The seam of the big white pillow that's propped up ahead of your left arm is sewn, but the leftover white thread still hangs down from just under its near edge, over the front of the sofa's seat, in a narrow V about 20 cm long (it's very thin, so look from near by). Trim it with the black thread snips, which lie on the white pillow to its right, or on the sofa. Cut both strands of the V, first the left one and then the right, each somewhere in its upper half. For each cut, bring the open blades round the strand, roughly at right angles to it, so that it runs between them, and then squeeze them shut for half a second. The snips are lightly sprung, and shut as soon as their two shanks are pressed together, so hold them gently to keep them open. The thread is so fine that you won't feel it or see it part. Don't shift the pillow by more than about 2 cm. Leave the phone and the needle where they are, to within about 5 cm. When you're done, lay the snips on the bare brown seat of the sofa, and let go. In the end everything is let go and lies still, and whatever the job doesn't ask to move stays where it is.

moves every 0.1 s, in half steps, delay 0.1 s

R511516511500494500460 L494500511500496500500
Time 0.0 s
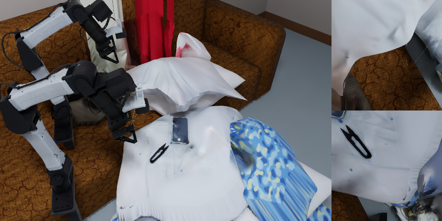C542 R474674418544589510523500403098 L449671524549587510521499402098

R521534525500488497460 L490500520500492500500
R533554539500478497472 L482500529500486500500
R541558548499470492492 L477500538500482500500
R547548547500470487500 L476500537500482500500
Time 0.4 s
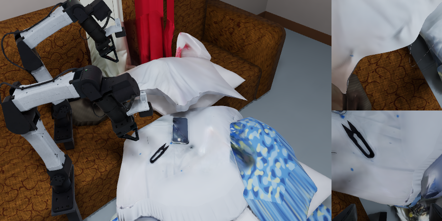C542 R477682422541590512529500404052 L448671528548587513526499404098

R550546552503466487500 L475500539500482500500
R553548555504464485500 L472500539500482500500
R555556559504462488500 L471500541500480500500
R543542549503470490500 L478500528500486500500
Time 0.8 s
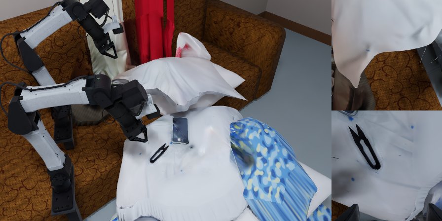C542 R483692428541589518543498410052 L444671535547587518537499407098

R544540550504470488500 L479500524500488500500
R545544553504468488500 L479500524500488500500
R547558557506464489500 L478500528500484500500
R538548548506470492500 L483500522500488500500
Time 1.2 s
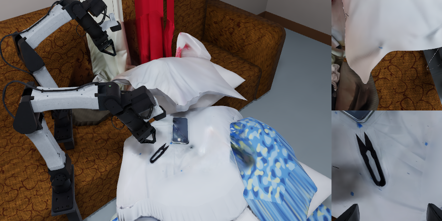C542 R488700434541588523555497416052 L442671539545587521543499410098

R534550544506468492500 L486500517500490500500
R534552544507466488500 L486500517500492500500
R531568548506462489500 L485500519500492500500
R523556541506468492500 L489500514500492500500
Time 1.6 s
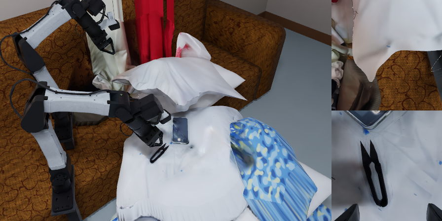C542 R493711438539587529565496424052 L440671541544587523547500412098

R522548537506470492500 L494500508
R518540532507472491500 L496500505
R513544528506474492500 L496500505
R509546525507476495500 L496500505
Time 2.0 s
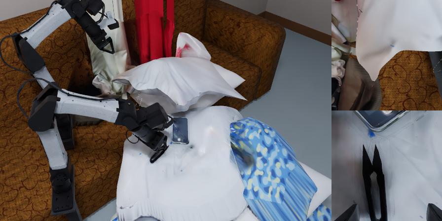C542 R495719441538586534573495432052 L439671542544587523548500412098

R508536522507480495500 L498500503
R505526519507484495500
R503522515507488495500
R502520514507490498500
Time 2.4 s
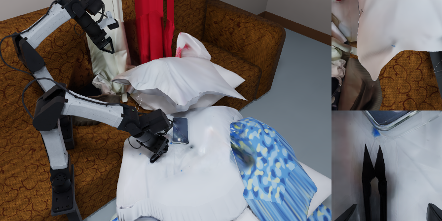C542 R496723443537585537577494436052 L439671542544587524548500412098

R500522513506492499500
R500524513506492502500
R499524512506494502500
R497518510506494502500
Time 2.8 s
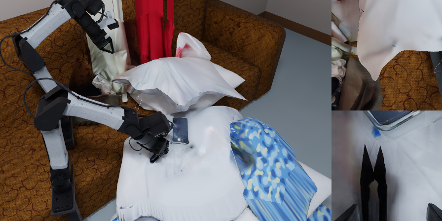C542 R497727443537585538578494437052 L439671542544587524548500412098

R496512512504494501500
R496508512504494501500
R497508510504494501500
R494508508506496502500
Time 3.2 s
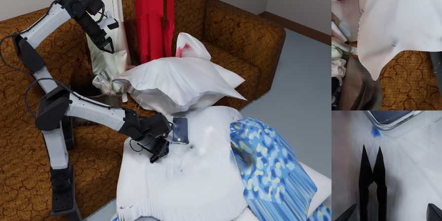C542 R497727443538585538578493438052 L439671542544587524548500412098

R494508508505496504500
R494508508505496504500
R497504508
R498500503
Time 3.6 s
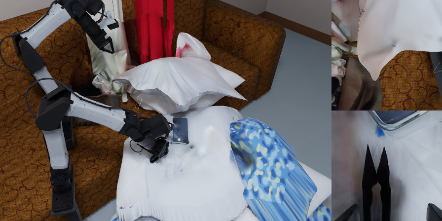C542 R496728444536584540579495439052 L439671542544587524548500413098

hold
hold
hold
hold
